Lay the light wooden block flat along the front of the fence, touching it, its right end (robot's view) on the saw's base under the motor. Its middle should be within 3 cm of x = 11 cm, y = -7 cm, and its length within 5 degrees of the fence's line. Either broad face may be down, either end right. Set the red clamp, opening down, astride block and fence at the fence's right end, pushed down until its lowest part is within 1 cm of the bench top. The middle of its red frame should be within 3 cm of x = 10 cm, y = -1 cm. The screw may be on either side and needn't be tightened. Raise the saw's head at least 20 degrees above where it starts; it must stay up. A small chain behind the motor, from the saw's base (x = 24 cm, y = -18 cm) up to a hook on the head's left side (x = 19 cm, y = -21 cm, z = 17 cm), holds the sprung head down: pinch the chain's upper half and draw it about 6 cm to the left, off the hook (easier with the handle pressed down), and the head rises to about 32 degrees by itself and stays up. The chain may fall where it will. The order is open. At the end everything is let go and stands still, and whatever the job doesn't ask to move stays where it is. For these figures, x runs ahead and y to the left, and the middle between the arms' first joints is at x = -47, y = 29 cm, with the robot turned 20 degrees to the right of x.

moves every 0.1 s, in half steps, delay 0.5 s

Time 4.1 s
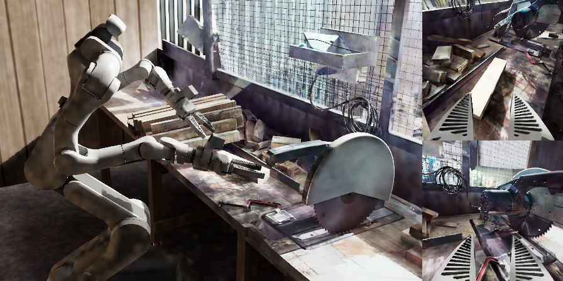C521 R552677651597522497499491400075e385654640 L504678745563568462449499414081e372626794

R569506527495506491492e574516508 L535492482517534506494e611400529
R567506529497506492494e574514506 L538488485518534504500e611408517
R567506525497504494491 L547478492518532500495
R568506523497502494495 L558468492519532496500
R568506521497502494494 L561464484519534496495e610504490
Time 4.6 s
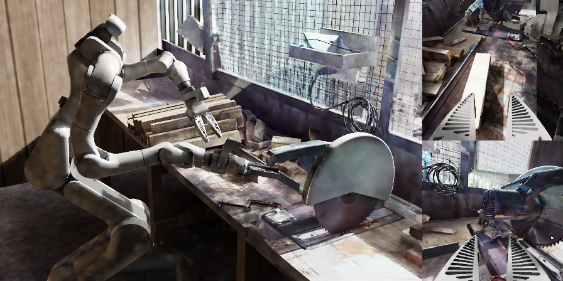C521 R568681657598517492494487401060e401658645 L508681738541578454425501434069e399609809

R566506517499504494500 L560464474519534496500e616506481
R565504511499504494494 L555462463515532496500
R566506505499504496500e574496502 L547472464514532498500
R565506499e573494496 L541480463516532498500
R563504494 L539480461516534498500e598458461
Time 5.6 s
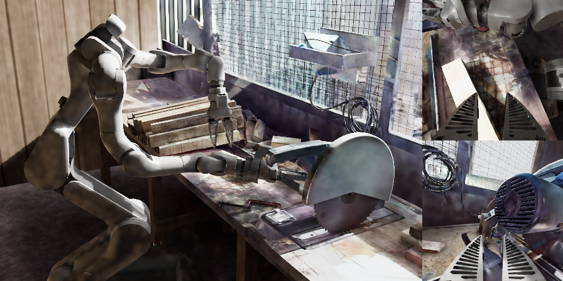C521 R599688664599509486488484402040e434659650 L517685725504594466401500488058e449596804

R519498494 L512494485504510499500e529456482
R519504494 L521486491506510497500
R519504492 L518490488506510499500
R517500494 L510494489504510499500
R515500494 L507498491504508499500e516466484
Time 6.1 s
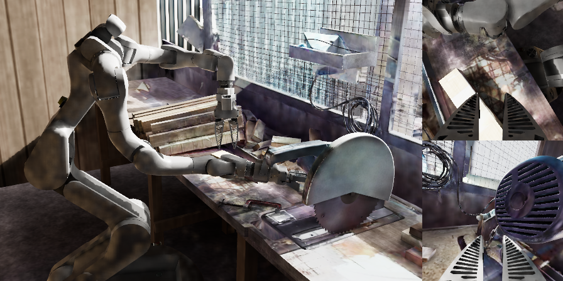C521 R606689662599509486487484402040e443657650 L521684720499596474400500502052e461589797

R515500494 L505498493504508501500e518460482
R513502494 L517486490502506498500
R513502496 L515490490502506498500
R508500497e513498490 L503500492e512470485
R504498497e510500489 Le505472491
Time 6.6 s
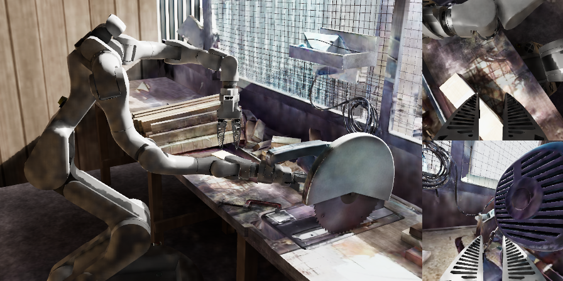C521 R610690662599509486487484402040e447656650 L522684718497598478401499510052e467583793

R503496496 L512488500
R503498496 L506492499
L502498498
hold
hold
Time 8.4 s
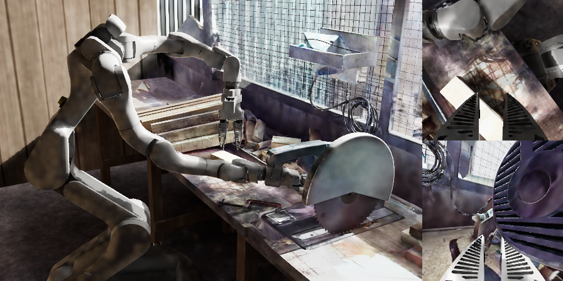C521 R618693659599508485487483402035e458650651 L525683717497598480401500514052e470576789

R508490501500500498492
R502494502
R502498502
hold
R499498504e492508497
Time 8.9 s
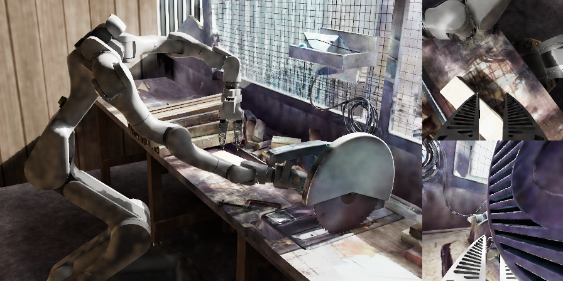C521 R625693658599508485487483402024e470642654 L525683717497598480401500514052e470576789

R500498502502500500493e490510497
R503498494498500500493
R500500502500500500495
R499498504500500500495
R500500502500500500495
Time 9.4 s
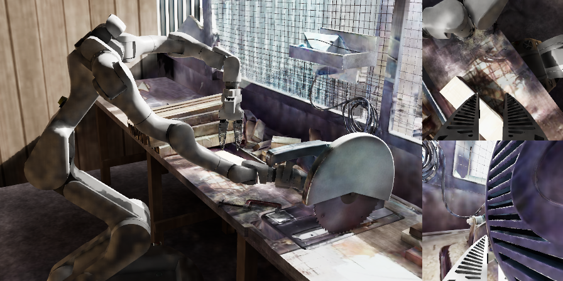C521 R625692659599507485486484402020e472640654 L525683717497598480401500514052e470576789

R500500498500500500490
hold
hold
hold
hold
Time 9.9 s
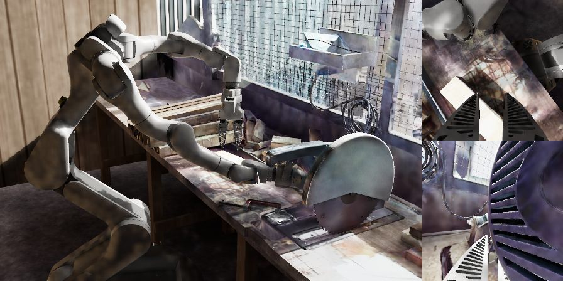C521 R625692658599508485487483402019e471641654 L525683717497598480401500514052e470576789

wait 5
R496502501502498500490
R491502505502496498490
R485504506503496496490e478518495
R485504510504494497490e480516497
R484504514504492497490
R480506515504492497490
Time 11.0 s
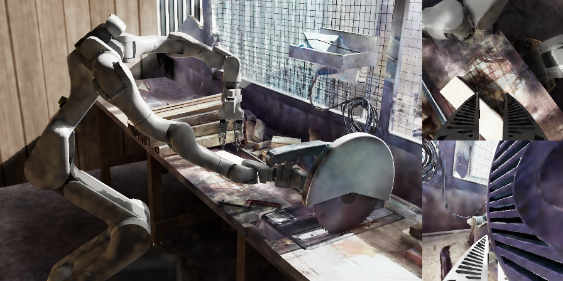C521 R625692658599508486487484402018e470642653 L525683717497598480401500514052e470576789

R482508516506492499490
R482510516508492499490
R481510520508492501490
R480512526506492503490
R482514528505494507490
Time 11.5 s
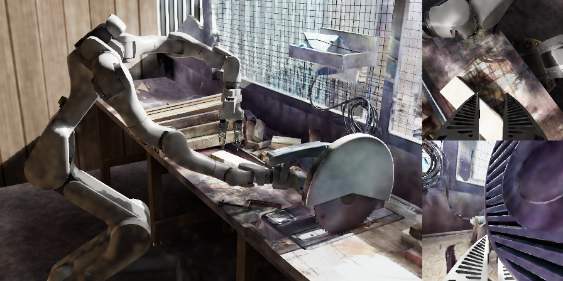C521 R622693659599505490491487401018e465647651 L525683717497598480401500514052e470576789

R486514530505494509490
R489512519503498510490
R492510515503500510490
R494510513503500508490
R496510512503500508490
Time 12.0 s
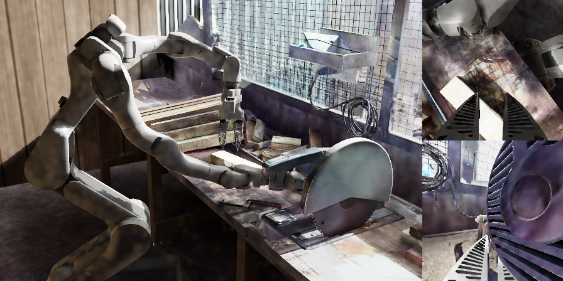C521 R618694663600507496496493400018e459651649 L525683717497598480401500514052e470576789

R497508510503500508490
R496508512503500508490
R497508508501500506490
R497504504
R498504500
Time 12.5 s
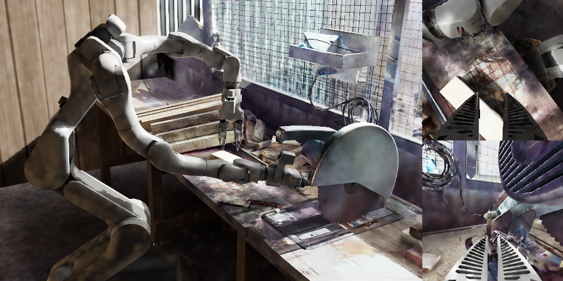C521 R617695667599514497498494400018e455653648 L525683717497598480401500514052e470576789

hold
hold
hold
hold
hold
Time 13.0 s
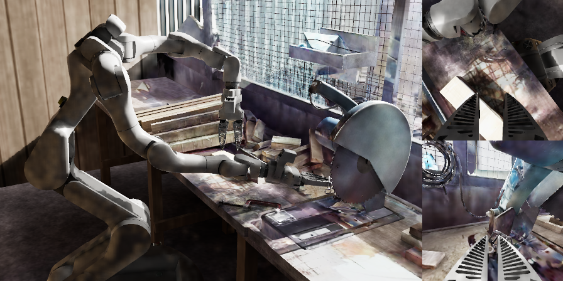C521 R616696669598518497498495400018e454654649 L525683717497598480401500514052e470576789

hold
hold
hold
hold
hold
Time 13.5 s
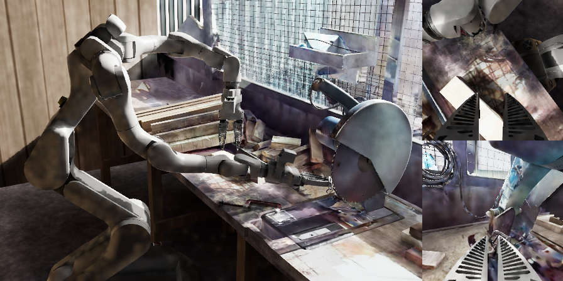C521 R616696669598518497498495400018e454654649 L525683717497598480401500514052e470576789

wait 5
R500500500500500500514
R500500500500500500508
R500500500500500500506
hold
hold
hold
R500500500500500500520
R500500500500500500520
R500500500500500500511
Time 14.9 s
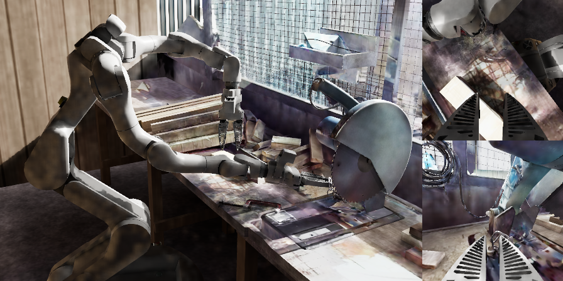C521 R616696669598518497498495400026e454654649 L525683717497598480401500514052e470576789

hold
hold
hold
hold
R479490503 L503500494503512496500
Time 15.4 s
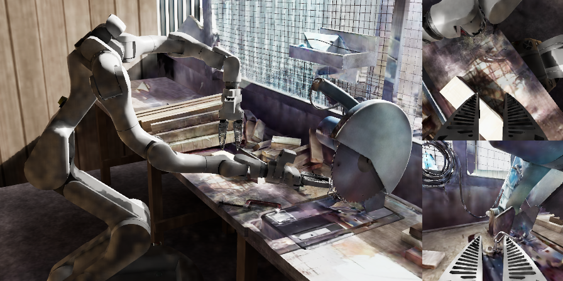C521 R616696669598518497498495400044e454654649 L525683717497598480401500514052e470576789

R457480506 L505502491505522493500
R439478506 L508502487507528491500
R430480507496500499500 L506502485507530491500e513464478
R443486505 L506500487505524493500e511458479
R442488498490496499500 L516488486503522490500
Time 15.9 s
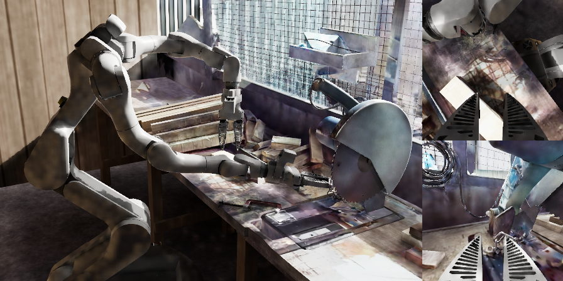C521 R615695669598518498498496400044e451655648 L525683716497598481401500517052e470575788

R434484495484494496500 L514492486503526490500
R436488494486494498500 L508500489505524491500
R433492489482490496500 L506502489505524493500e509470477
R429490487475488493500 L506502487505528491500e510466473
R437498488476490495500 L514490486505524491500
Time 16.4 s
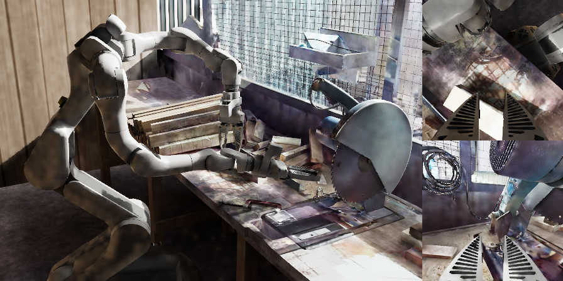C521 R602688670599517498499494400044e436660645 L526684713500599486408505538052e473570784

R437496486476488495500 L512494485505526491500
R432492483473486492500 L508502485507530491500
R445500487479488493500 L506502489505524493500e507478479
R445500491477488493500 L506502489505524493500e505474476
R435490489473486492500 L512496485506528489500
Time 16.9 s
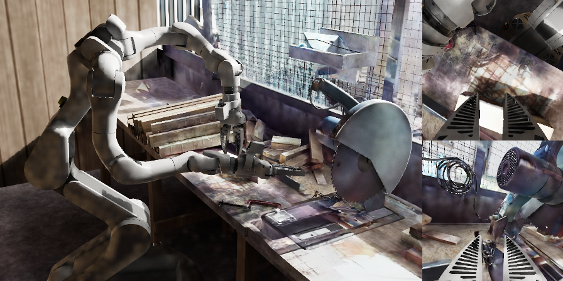C521 R586685668599512503505478403044e421663634 L528684710504599490419510558052e475565780

R446494493478488495500 L510498487505522491500
R445496489479488493500 L506500487505524493500
R436490483473486490500 L506502485505530491500
R448494485479490493500 L506502487505524493500e505480478
R445494487479490493500e460476454 L506504485505524493500e506478473
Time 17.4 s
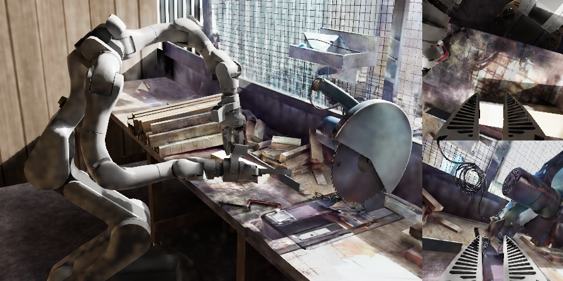C521 R571682664599506511513457410044e410662620 L530685707510599493435512575052e477561775

R438488484473486490500 L513498478505528491500
R447496489478488495500 L510498483505522493500
R445496489478488495500 L511504479505524493500
R435490485475486491500 L516506472506530489500
R447494489479490493500 L509506475505522493500
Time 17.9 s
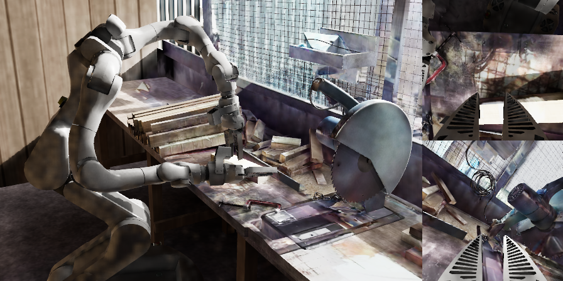C521 R558681660598503520517441421044e399657606 L531686703515599495453512588052e478559771

R445496491479490493500 L513508465505522493500
R436488483473486490500 L525512451507530491500
R445494489479488493500 L516512456505524495500
R443496492480488495500 L515512451505524495500
R435488487475486493500 L524514441505530491500
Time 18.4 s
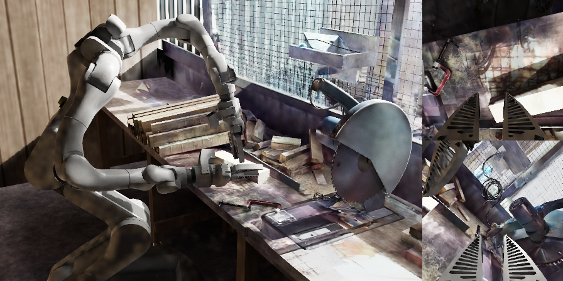C521 R544679657596502529521426437044e391649593 L534686697521598495474510596052e480557764

R444494493481488493500 L517512450505522493500
R440498494481488493500e474450470 L515512450505522493500
R433490487475486491500e470436468 L524514439505530491500
R443496490480490495500 L517512450505524495500
R440500494480490497500 L515514450505520495500
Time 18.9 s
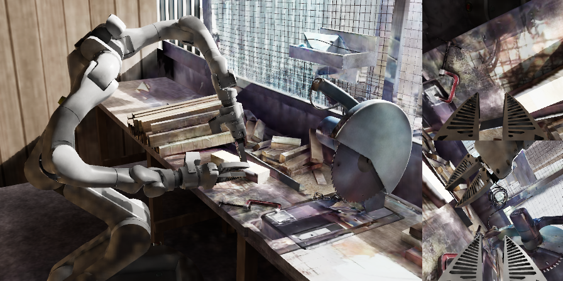C521 R531676652592502538520413455044e385637582 L540689685527596495497506600052e483559754

R435490487475486493500 L522516438505524493500e507530448
R443498488480488495500 L515514448503520494500e506528458
R442502494482490496500 L510518457502512498500
R446494495481490493500 L513516459502508498500
R451494491482490496500 L511516461502506498500
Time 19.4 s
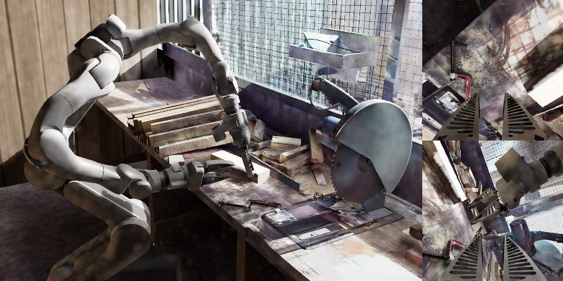C521 R518674649589503546517405474044e379624574 L546691673532595493517502599052e485562741

R463498493488492496500 L506512471
R478500501494496499500 L507510475
R492500503 L507510477
L505510478
L502508482
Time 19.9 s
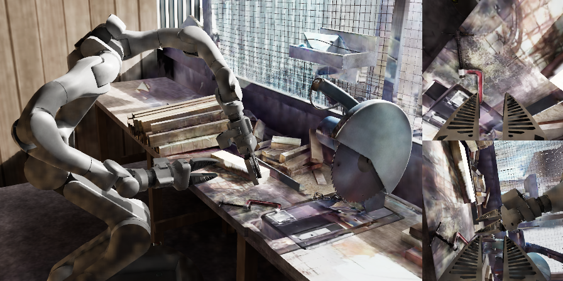C521 R506673644585507553513401493044e375611570 L550694662534594492527499596052e485567731

L504506484
L504504486e503518496
L504504486e502520498
L499512492
L501508492
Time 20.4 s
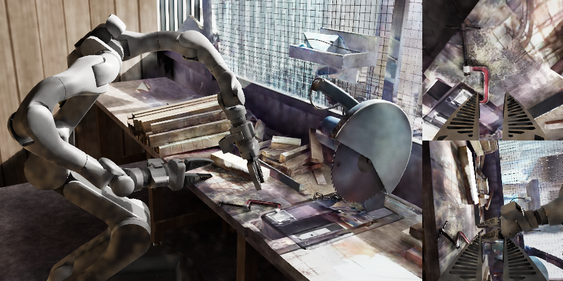C521 R503673645584509554513401495044e374607569 L552696657534594492528498596052e485570725

L501504494
hold
hold
hold
L506518499500504500494
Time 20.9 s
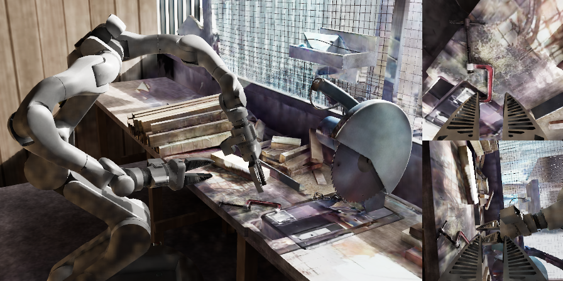C521 R503673645584508554513401496044e374607569 L553697654534594492528499596052e485573723

L513534496500506500494
L513548496500506500494
L513554494
L511546495500504502495
L507538495e494540483
L504528497e495536491
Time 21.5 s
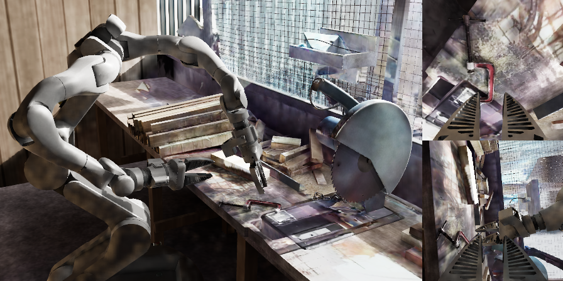C521 R503673645584508554513401496044e374607569 L555700654534594491530498595046e484576721

L498532500
L498518500500500502483
L496508497500500500483
L498504500500500500493
hold
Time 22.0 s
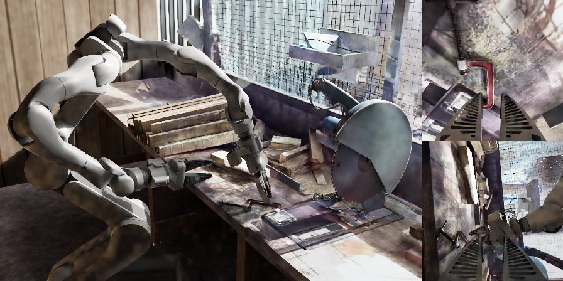C521 R503673645584508554513401496044e374607569 L558709653534593489533499594039e483584715

hold
hold
hold
L502500500500500500488
L502500500500500500488
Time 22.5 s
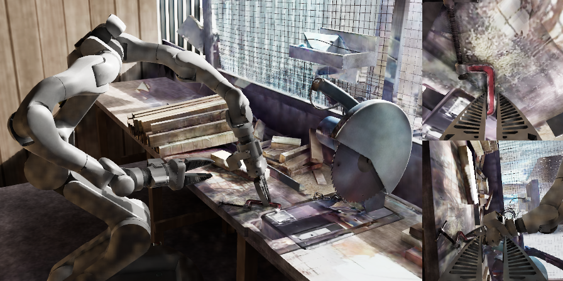C521 R503673645584508554513401496044e374607569 L558711652533594489533499594021e482587714

L500500502500500500495
L500500502500500500495
L500500500500500500495
L500500500500500500486
hold
hold
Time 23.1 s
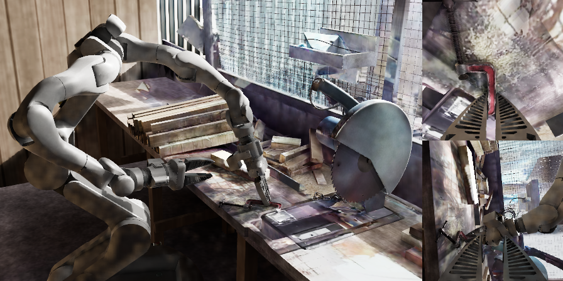C521 R503673645584508554513401496044e374607569 L558711652533594489533499595015e482587713

hold
hold
hold
hold
L500480500
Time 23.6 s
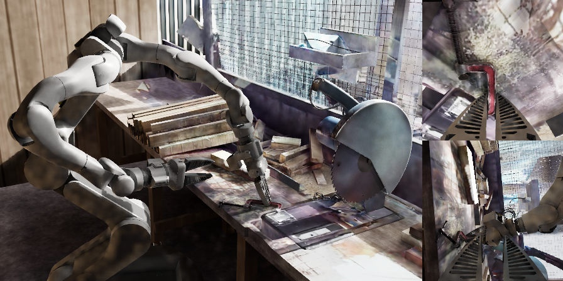C521 R503673645584508554513401496044e374607569 L558711652533594489533499595015e482586715

L500458500
L500436502500494500490
L501424506500490498490
L498444516498476498490e517480553
L493466525498464498490e515498550
L482492530498460502490
L478496525498462502490
L482498526498460500490
L480498526498460500490
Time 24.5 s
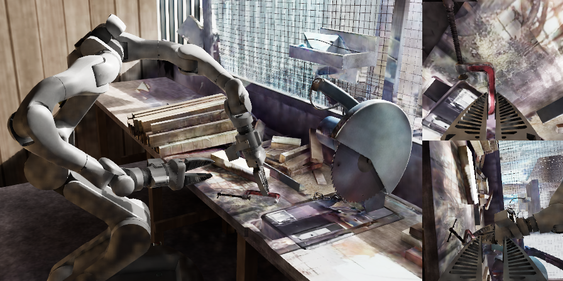C521 R503673645584508554513401496044e374607569 L557698654535593493525498597015e484581720

L478498525498460500490e499488496
L478498525498460502490e498480488
L491486523500460498490
L489488523500460498490
L481496524498462500490
